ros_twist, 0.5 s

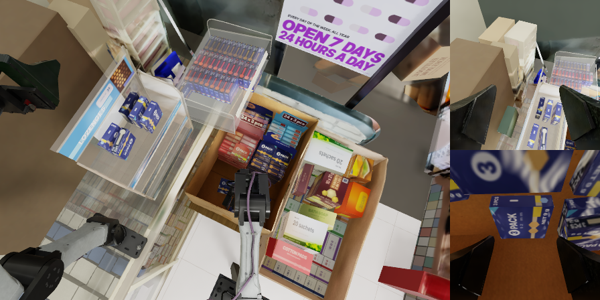R 264 -97 44, -9 -2 -100, -3 -100 3, 87. L 256 315 875, 94 33 -8, 34 -94 0, 87. Camera 159 -87 1228, 27 13 -95, 43 -90 0

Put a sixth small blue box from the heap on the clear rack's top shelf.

right_twist: {linear: {x: 0.001, y: 0.000, z: -0.001}, angular: {x: 0.01, y: -0.01, z: -0.02}}
right_gripper: {position: 0.087}
left_twist: {linear: {x: 0.000, y: 0.000, z: 0.000}, angular: {x: 0.00, y: 0.00, z: 0.00}}
left_gripper: {position: 0.087}
